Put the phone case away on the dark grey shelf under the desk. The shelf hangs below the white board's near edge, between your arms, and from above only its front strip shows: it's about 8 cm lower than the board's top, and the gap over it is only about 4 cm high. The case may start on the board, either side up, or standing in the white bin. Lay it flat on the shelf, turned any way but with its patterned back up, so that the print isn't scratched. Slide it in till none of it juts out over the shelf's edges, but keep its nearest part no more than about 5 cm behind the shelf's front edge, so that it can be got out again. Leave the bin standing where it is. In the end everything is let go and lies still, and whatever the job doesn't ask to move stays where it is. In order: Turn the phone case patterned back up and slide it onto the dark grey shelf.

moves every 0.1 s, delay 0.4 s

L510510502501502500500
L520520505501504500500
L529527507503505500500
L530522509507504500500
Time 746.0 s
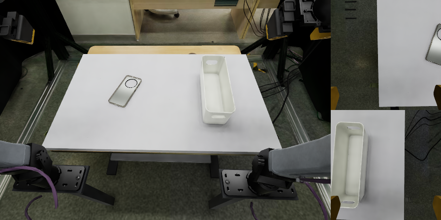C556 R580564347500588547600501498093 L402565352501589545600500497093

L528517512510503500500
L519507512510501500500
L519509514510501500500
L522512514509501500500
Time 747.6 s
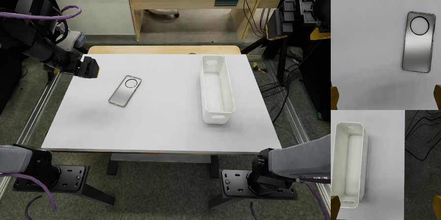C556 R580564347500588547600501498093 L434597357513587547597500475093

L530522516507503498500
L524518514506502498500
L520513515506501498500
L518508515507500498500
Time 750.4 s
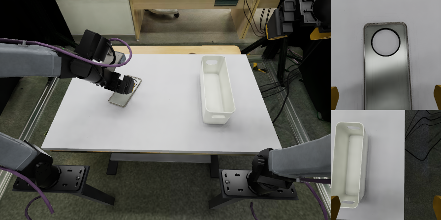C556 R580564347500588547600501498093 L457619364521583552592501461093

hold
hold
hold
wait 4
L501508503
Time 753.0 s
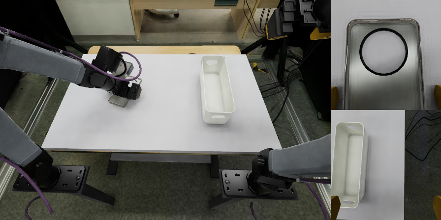C556 R580564347500588547600501498093 L460634370521582553593501463093

L497501501
L497501501
L497501501
L497501500
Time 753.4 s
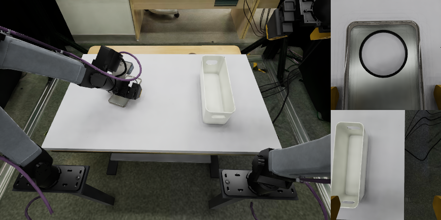C556 R580564347500588547600501498093 L460634370521582553593501463093

L497501500
L498501500
L498501500
L498501500
L498501500
L498501500
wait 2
L499501500499500500460
L499501500500500500460
L499501500500500500460
L499501500499500500460
L499501500499500500460
hold
R493502499501501505500 L499489500
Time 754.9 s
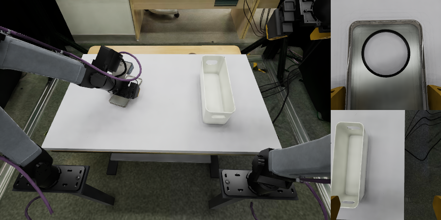C556 R580564347500588547600501498093 L460634370521582554593501463077

R485503497502502509500 L499478500
R476505496504503515500 L503463499499499496490
R468502495507504519500 L507449499499498492490
R469497497509504518500 L510445501500498489490
R465495498511505521500 L517447502500497483490
R462497500511506524500 L521454498498497477490
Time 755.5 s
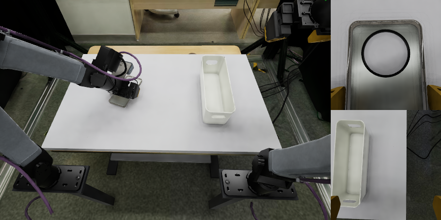C556 R579566346498589545600504497093 L460634370520583552593501463077

R458499499511507527500 L524460494497496473490
R456497500511507529500 L527458495497496470490
R456495501512507529500 L529457495498496469490
R456494502512508530500 L530457496499496467490
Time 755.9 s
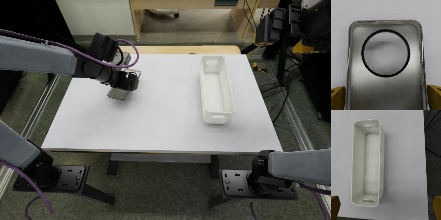C556 R571569343486586549598520493093 L462624370524581553594494467077

R456493502512508530500 L531458497499496467490
R457491503513508530500 L531458496499496466490
R458489504513508531500 L531456497500496466490
R459488504513509531500 L532454496501496466490
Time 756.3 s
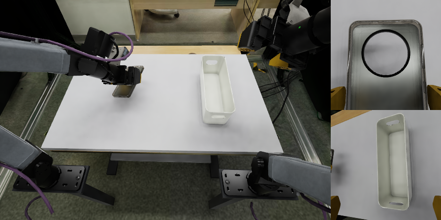C556 R559573341470577556590543489093 L467618368539577551592471474077

R460486505513509531500 L533452496502497466490
R462485505513510531500 L533450496502497465490
R465484507513512531500 L534448494503498465490
R467482508513513531500 L534447494503498465490
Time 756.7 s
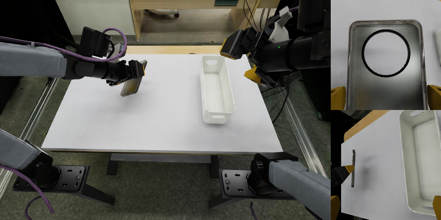C556 R545577338456564563575564487093 L473613367553568551583447484077

R468480508513514532500 L534444494504498465490
R470478509514515533500 L533443495504498465490
R476475509514515531500 L531443495504497465490
R482472510513514529500 L530445495504497465490
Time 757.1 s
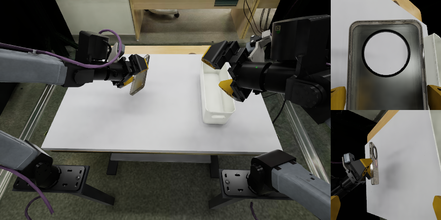C556 R531582335444548567556582489093 L479608367564555554568427494077

R490468511512513525500 L528448495503496466490
R494469510511511522500 L526452497502495466490
R498475508508509516500 L517462500502496475490
R499480506507507513500 L514464500503495476490
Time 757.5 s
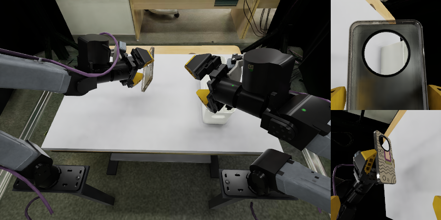C556 R519586334439532573537592491093 L487600365573536557545411498077

R500482505506505510500 L512464500503495478490
R500485503505504509500 L514467498503496479490
R500488503504503507500 L510472498503497483490
R500489501503502506500 L507472499504497485490
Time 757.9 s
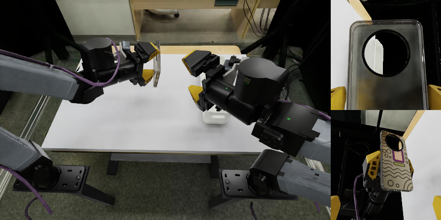C556 R516582335441518579523597495093 L494593364578519560522402502077

R500490502503502505500 L506473499504497486490
R500491501503501505500 L508474497503498486490
R500491501503501505500 L507477497503499488490
R500491501503501505500 L507477497503499488490
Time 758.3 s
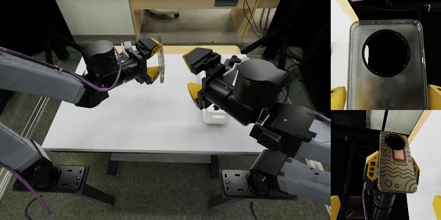C556 R516580336443514581519598496093 L497589364577508563507400504077

R500491501503501505500 L507476498504498488490
R500491501503501505500 L507477497504498489490
R500491501502501504500 L506477497504499490490
R500492501502501504500 L504477498505499492490
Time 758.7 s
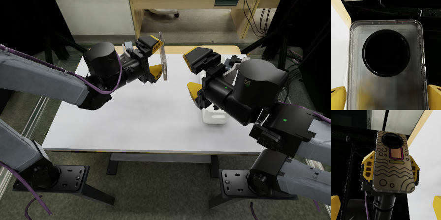C556 R516580336443514581519598497093 L499586364576503565499400506077

R500492501502501504500 L503478499505500493490
R500492501502501504500 L503481498505500494490
R500492501502501504500 L504482498504501495490
R500492500502501504500 L504482498504501495490
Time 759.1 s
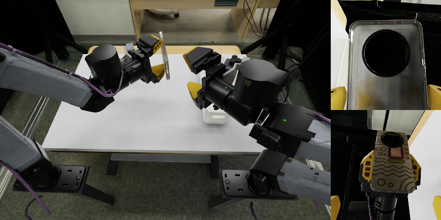C556 R516580336443513581518598497093 L500586363575499566494400506077

R500492500502501504500 L504482498504501495490
R500493500502501503500 L504482498505501496490
R500494500502501502500 L504482498505501496490
R500495500 L504482498505501496490
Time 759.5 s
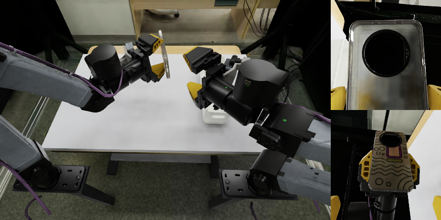C556 R516580336443513581518598497093 L500585364574498567492401506077

R500495500 L504482498505501496490
R500495500 L504482498505501496490
R500496500 L504482498505501496490
R500496500 L504483498504501496490
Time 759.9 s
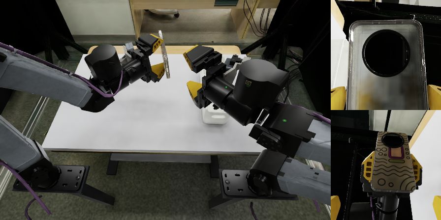C556 R516579336443512582516599497093 L500585364574498567491401506077

R500497500 L503485498504501497490
R500498500 L502487499503500497490
R500497500 L502488500503500498490
R500498500 L502489500503500498490
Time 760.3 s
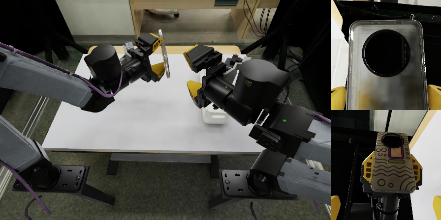C556 R516578336444511582516599498093 L500584363574496567490401505077

L502490501502500498490
R500498500 L502490501
R500498500 L502490501
R500498500 L502491501
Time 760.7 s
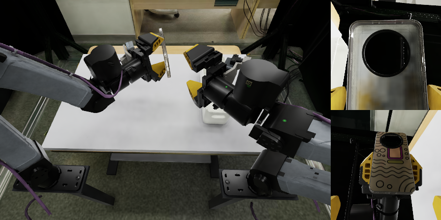C556 R516578336444511582516599498093 L500583363575495566489401504077

L502491501
L502491501
L502491501
L501491501
L501492501
L501494500
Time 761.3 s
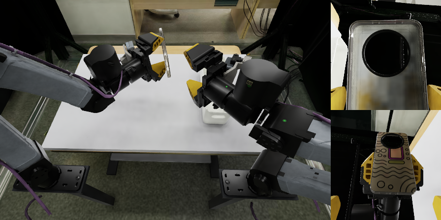C556 R516578336444510582515599498093 L500583363575495566489401504077

L500495500
L500495500
R494503505499499501500 L500495500
R488505509 L500495500
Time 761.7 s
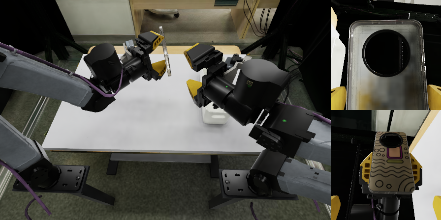C556 R516578336444510582515599499093 L501582363575493566488401503077

R481507514498498502500 L500495500
R480505514499498502500 L500495500
R482497511501498504500 L500496500
R484489510502498505500 L500497500
R485482508504498506500 L500498500
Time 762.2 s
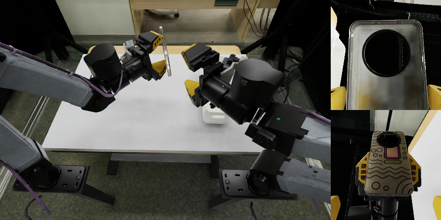C556 R514580338444512582516599497093 L501581363575493566488401503077

R485481508504498505500 L500498500
R485480507504498505500 L500498499
R488478506504499505500
R488479506504498505500
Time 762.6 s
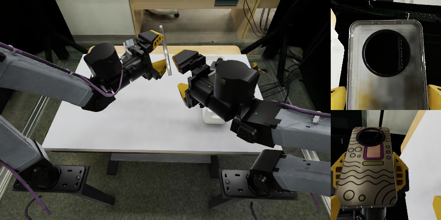C556 R509586342444516581518598492093 L501581363575493566488401503077

R486480506503498504500 L500499498
R485481506503497503500 L501499498
R485482504503496503500 L501499498
R486484501503495502500 L502499497
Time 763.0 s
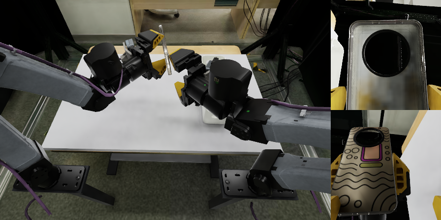C556 R507587344445515582516598492093 L501581363574493567487401503077

R487485499503495502500 L502500497
R487485499503494502500 L502500497
R487485498503494502500 L502500497
R487485498503494502500 L502500497
